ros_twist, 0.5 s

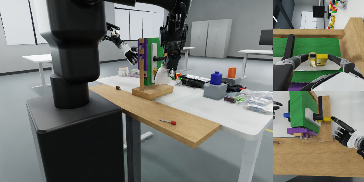R 443 -81 149, 59 81 -2, 0 -3 -100, 37, tips -3 107 205, -4 164 212, -13 120 143, -34 125 145, -52 130 146. L 467 133 224, 16 -99 0, 49 8 -87, 34, tips 11 108 207, 12 162 212, 20 120 144, 41 126 145, 59 131 145. Camera -231 -769 348, 55 78 -30, 81 -58 -1

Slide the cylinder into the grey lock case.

right_twist: {linear: {x: -0.003, y: 0.022, z: 0.000}, angular: {x: 0.00, y: 0.00, z: 0.00}}
right_gripper: {position: 0.000}
right_thumb: {thumb_x: 0.000, thumb_y: 0.000, thumb_z: 0.000}
right_index: {index_x: 0.000, index_y: 0.000, index_z: 0.000}
right_middle: {middle_x: 0.000, middle_y: 0.000, middle_z: 0.000}
right_ring: {ring_x: 0.000, ring_y: 0.000, ring_z: 0.000}
right_little: {little_x: 0.000, little_y: 0.000, little_z: 0.000}
left_twist: {linear: {x: 0.000, y: 0.000, z: 0.000}, angular: {x: 0.00, y: 0.00, z: 0.00}}
left_gripper: {position: 0.040}
left_thumb: {thumb_x: 0.000, thumb_y: 0.000, thumb_z: 0.000}
left_index: {index_x: 0.000, index_y: 0.000, index_z: 0.000}
left_middle: {middle_x: 0.000, middle_y: 0.000, middle_z: 0.000}
left_ring: {ring_x: 0.000, ring_y: 0.000, ring_z: 0.000}
left_little: {little_x: 0.000, little_y: 0.000, little_z: 0.000}
